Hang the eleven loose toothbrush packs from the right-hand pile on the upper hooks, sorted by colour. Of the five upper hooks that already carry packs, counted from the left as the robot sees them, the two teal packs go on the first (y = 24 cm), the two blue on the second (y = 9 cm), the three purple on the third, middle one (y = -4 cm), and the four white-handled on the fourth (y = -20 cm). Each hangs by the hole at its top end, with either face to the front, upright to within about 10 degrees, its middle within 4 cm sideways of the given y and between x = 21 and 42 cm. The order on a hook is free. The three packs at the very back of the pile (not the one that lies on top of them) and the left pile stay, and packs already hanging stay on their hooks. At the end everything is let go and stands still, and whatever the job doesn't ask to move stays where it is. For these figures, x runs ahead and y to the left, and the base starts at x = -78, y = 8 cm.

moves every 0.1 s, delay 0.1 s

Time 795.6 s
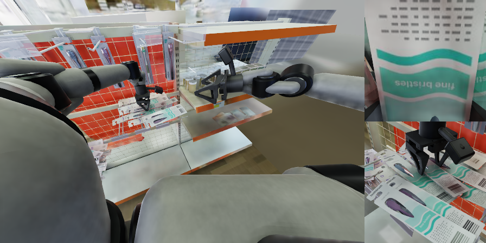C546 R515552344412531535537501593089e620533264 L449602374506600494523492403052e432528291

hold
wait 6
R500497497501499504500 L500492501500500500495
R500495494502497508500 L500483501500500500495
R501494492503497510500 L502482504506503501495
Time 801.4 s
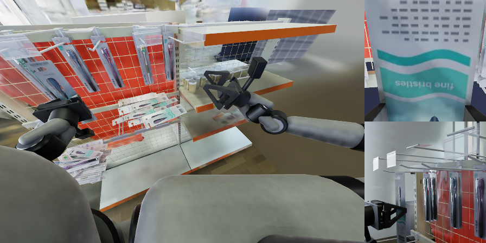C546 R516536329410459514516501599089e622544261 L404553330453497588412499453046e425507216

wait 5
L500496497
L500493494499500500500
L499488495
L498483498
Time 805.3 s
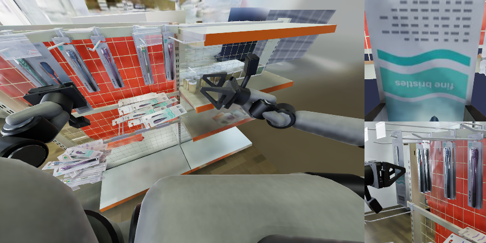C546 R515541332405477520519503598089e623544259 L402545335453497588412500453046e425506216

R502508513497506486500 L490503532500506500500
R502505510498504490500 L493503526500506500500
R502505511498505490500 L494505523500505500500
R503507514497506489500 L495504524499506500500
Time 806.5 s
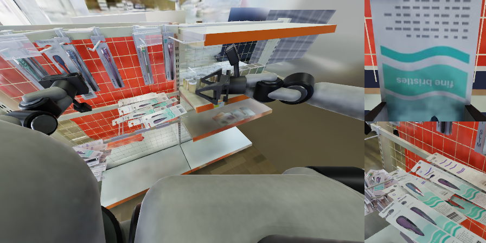C546 R515549340407520532533500595089e621536261 L394545357465496594406500465045e418507236

R503506509497504492500 L502503501
R502504509497504492500 L502503501
R502502508498504494500 L501503500
R502500505499502498500e498502503
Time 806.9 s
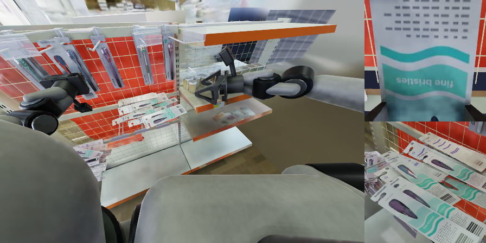C546 R515552343411530534536501593089e620533264 L394546357466496594406500466045e418507237

R502499504e499506500
R503503503
R502505502
R502502502
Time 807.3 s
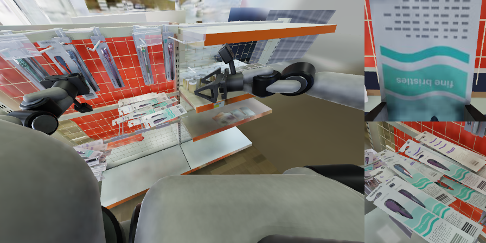C546 R515551343412531535537499593089e620533264 L394546357466496594406500466045e418507237

R502502502
R502502501
hold
hold
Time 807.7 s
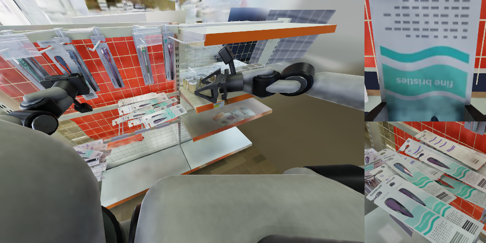C546 R515552344412531535537500593089e620533264 L394546357466496594406500466045e418507237

hold
hold
L500501500500500500526
L500500500500500500526
L500500500500500500515
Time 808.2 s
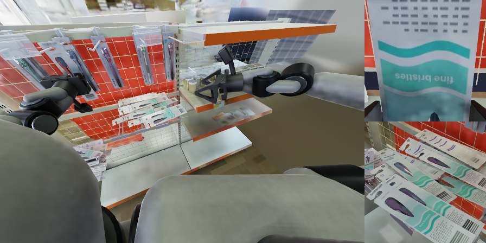C546 R515552344412531535537500593089e620533264 L394546357466496594406499466062e418507237

hold
hold
hold
hold
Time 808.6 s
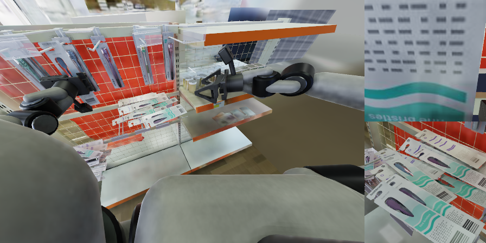C546 R515552344412531535537500593089e620533264 L394546357466497594406499466070e418507236

L505501486
L510502473500500498500
L509505471498496492500
L505504479497492487500
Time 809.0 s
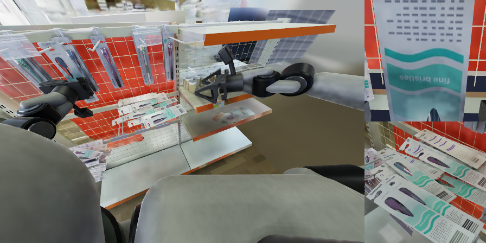C546 R515552344412531535537500593089e620533264 L397549351466500594406502466070e419507232

L508507487496491484500
L510511491496492484500
L513512494495492484500
L515512496495491484500
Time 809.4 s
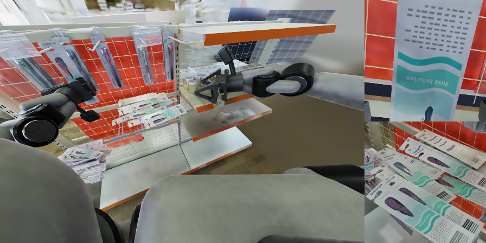C546 R515552344412531535537500593089e620533264 L401552346457514589413520455070e421506226

L519510498496492484500
L521510499496492485500
L524510501496492485500
L527510502496493484500
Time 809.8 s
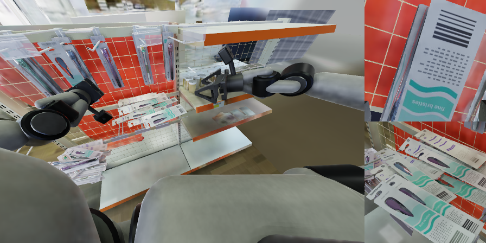C546 R515552344412531535537500593089e620533264 L407558344451531582426535443070e421505226

L527509503496493484500
L526508503496492484500
L528509503496492484500
L529510503496492485500
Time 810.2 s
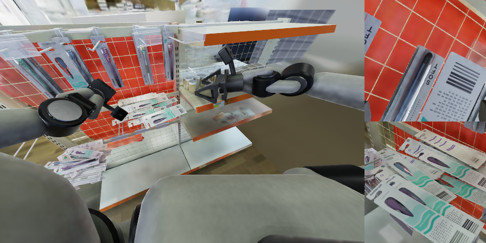C546 R515552344412531535537500593089e620533264 L417563345453549573443546432070e420506230

L529511503496492485500
L530512503495492484500
L529515502495492484500
L529515502495492484500
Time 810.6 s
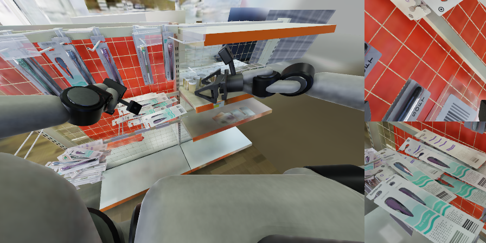C546 R515552344412531535537500593089e620533264 L428567346457563565463553424070e419506238

L529516501494492484500
L529515501494492484500
L528516501494492484500e504500524
L528516501494492484500e505500524
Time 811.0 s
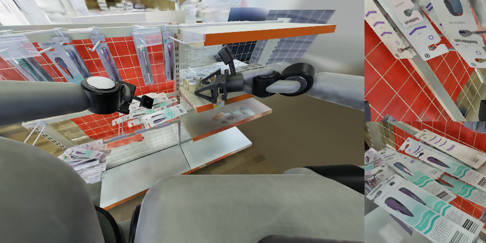C546 R515552344412531535537500593089e620533264 L440574347467577555485553416070e418507248

L526510505496492486500
L527508506497492486500
L527516502494491485500
L526519501493490485500
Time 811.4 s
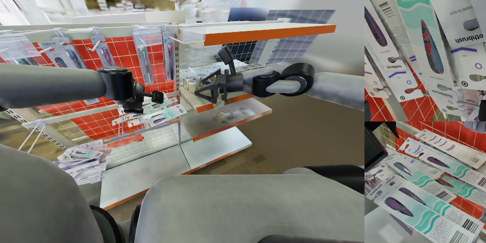C546 R515552344412531535537500593089e620533264 L451578348480587546506548412070e419509257

L527516503494491485500
L529517503494491485500
L530517503493490486500e505516527
L531518503493490486500e506518528
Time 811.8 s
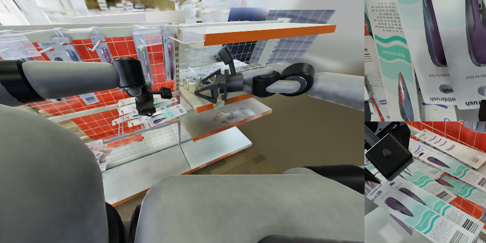C546 R515552344412531535537500593089e620533264 L462584349495593537528536411070e419515267

L520509503496494492500
L516507503497496494500
L516509502496495494500
L518510503496495494500
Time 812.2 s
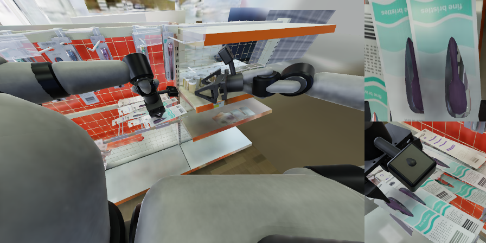C546 R515552344412531535537500593089e620533264 L471588351505595531540527412070e421520275

L515509501497496495500
L510507501498496497500
L507507501498497498500e504503507
L507507501498498498500e505499505
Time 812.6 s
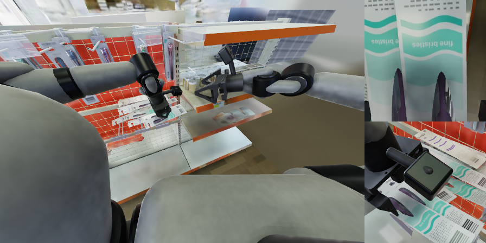C546 R515552344412531535537501593089e620533264 L477591352509596528547521414070e422525280

L506504502499498498500
L507502503500499497500
L507504502499499497500
L506505502
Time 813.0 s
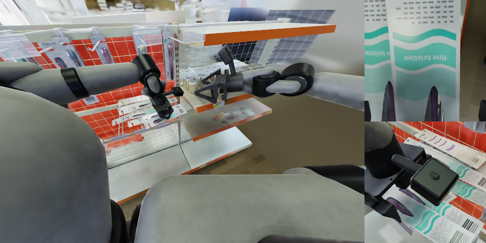C546 R515552344412531535537501593089e620533264 L479592352512596527550517415070e423526281

L505503501
L502501500
hold
hold
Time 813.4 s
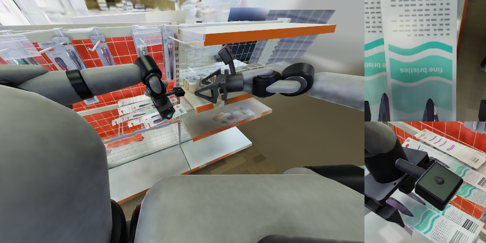C546 R515552344412531535537501593089e620533264 L481593353513596526550517415070e424527282

hold
L498505502499498498500
L497510502498497496500
L497510501498498497500
L500508501
L501507502
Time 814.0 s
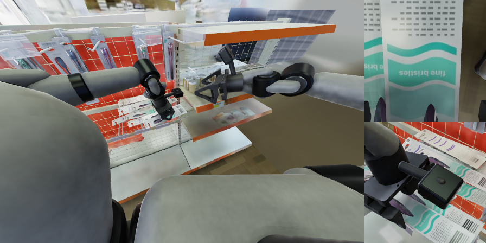C546 R515552344412531535537501593089e620533264 L480596353516596525553513416070e423529283

L502509501
L502506502
L502506502e503498502
L502507502e503498502
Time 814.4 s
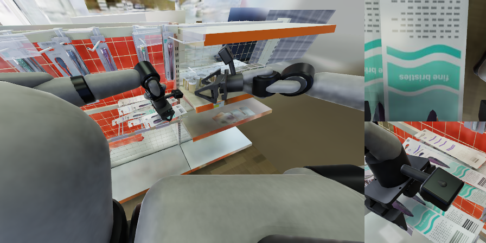C546 R515552344412531535537501593089e620533264 L480598354516596524553512416070e423530283

L502504501
L503500502
L502500501
hold
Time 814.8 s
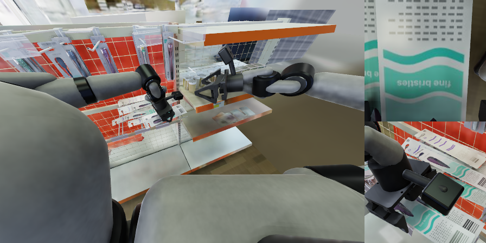C546 R515552344412531535537501593089e620533264 L480600354516596524553512416070e424530283

hold
L501500501501500500495
L501500500500500500495
L502500499500501500490
L501500499500501500490
L500501499500500500490
